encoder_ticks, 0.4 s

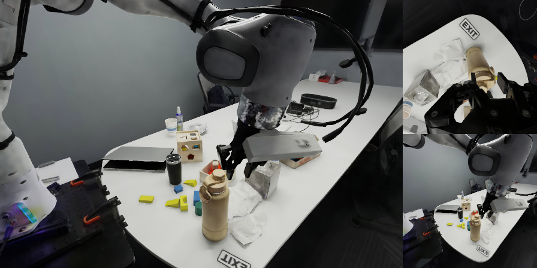R joints -8 29 -43 -104 32 113 -130, 446 -401 333, 3 23 -97, -89 44 8, 44. Camera 125 -645 640, 57 69 -44, 76 -65 -2
1953,2378,1560,869,2409,3334,574,44

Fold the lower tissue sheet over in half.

1834,2517,1639,1032,2468,3280,449,36
